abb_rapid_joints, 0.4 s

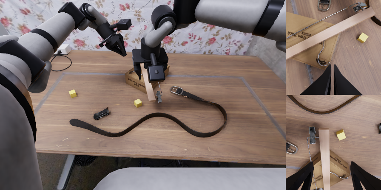R joints -78 27 -63 -94 -18 -41 -83, 461 37 196, 10 2 -99, -15 99 0, 55. L joints -58 28 -29 -59 3 -8 -97, 616 138 196, -12 -58 -81, -95 31 -8, 3. Torso joints 640. Base. Camera 66 61 503, 70 -1 -71, 0 -100 2
T_ROB_R: MoveAbsJ [-77.5,26.9,-62.9,-94.5,-17.8,-41.5,-83.4], vmax, fine, tool0;
T_ROB_R: g_MoveTo 55.4;
T_ROB_L: MoveAbsJ [-58.3,28.2,-29.0,-58.9,2.9,-8.4,-96.6], vmax, fine, tool0;
T_ROB_L: g_MoveTo 3.5;
Set_torso [640.0];
Set_base [0.0,0.0,0.0];

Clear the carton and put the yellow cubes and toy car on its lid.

T_ROB_R: g_MoveTo 54.6;
T_ROB_L: g_MoveTo 3.3;
Set_base [19.7,-0.3,0.0];
